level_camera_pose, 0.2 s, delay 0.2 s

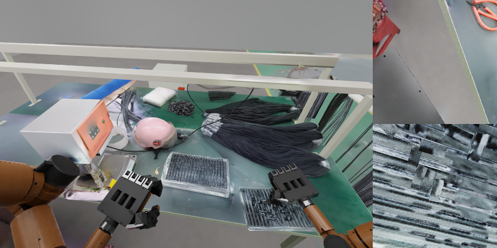R 448 773 430, 8 99 14, -44 16 -89, 12, tips -95 -82 140, -84 -95 135, -54 -104 136, -38 -91 42, -19 -109 35. L -118 628 301, 37 92 17, -17 -11 98, 41, tips -94 77 146, -98 118 149, -73 135 148, -37 90 43, -18 109 35. Base. Head 0 39. Camera 787, 0 63 78, 100 0 0
R612693358508599514456516411012t500500500i500500500m500500500r500500500l500500500 L471657325537592517483489598041t500500500i500500500m500500500r500500500l500500500 B500500500 E500500

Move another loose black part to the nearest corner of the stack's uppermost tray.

R607693356504599515481515403011i500500501m500499500 L471657325537592517483489598040
